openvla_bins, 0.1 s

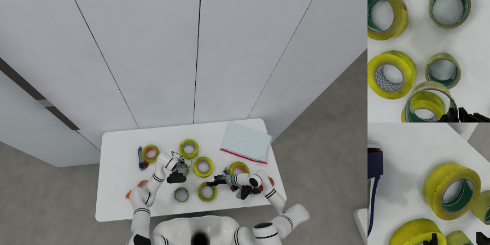R 172 349 1252, -55 25 80, -71 35 -61, 58. L -33 237 1248, 12 18 98, -99 13 9, 3. Camera 1397, -2 -45 -90

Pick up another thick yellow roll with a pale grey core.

126 126 129 139 121 95 235 128 128 128 128 128 128 0
